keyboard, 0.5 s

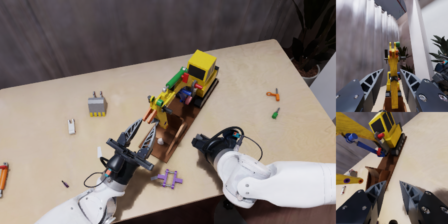R 111 735 365, -28 61 74, 86 50 -9, 32. L -56 623 348, 51 -38 77, 84 4 -54, 37. Camera 819, 0 84 54, 100 0 0

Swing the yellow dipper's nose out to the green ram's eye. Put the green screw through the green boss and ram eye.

R> d60 f12 w31 i1 e6 l8 L> d17 f4 w20 q2 l2
